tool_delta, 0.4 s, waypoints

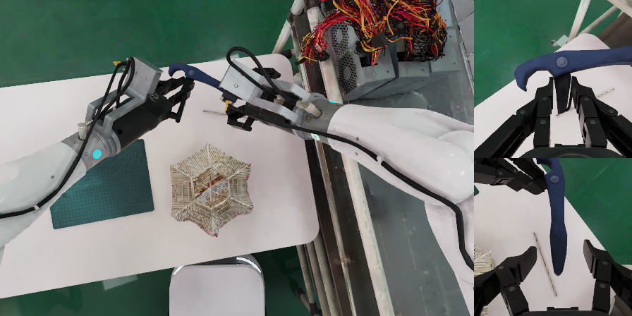R 34 596 187, -45 80 40, 46 -18 87, 54. L -72 634 213, 51 61 61, 82 -13 -55, 20. Camera 865, 7 100 7, 100 -7 0

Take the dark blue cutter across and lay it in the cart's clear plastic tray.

R504499512501500500497 L500500500500500500493
